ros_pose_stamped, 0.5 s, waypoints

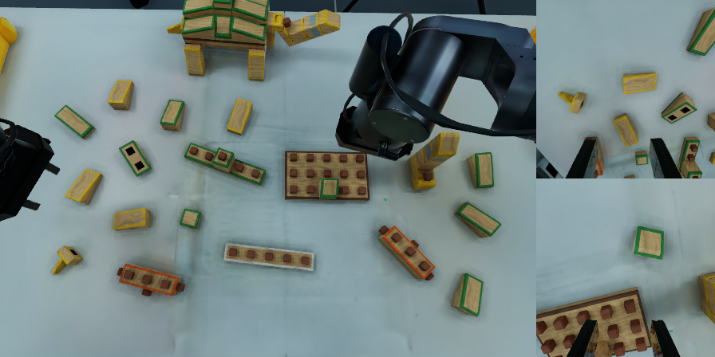R 386 -173 77, 10 -5 -99, -26 -97 2, 47. L 279 333 152, 0 0 -100, 94 -34 0, 47. Camera 154 0 623, 29 0 -96, 2 -100 1
right_pose: {position: {x: 0.3858, y: -0.1725, z: 0.0771}, orientation: {x: 0.990, y: -0.130, z: 0.053, w: 0.016}}
right_gripper: {position: 0.0466}
left_pose: {position: {x: 0.2792, y: 0.3325, z: 0.1523}, orientation: {x: 0.819, y: 0.574, z: 0.001, w: 0.001}}
left_gripper: {position: 0.0470}

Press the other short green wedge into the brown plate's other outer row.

right_pose: {position: {x: 0.4414, y: -0.2156, z: 0.0676}, orientation: {x: 0.969, y: -0.232, z: 0.084, w: 0.018}}
right_gripper: {position: 0.0475}
left_pose: {position: {x: 0.2793, y: 0.3326, z: 0.1523}, orientation: {x: 0.819, y: 0.574, z: 0.001, w: 0.000}}
left_gripper: {position: 0.0478}
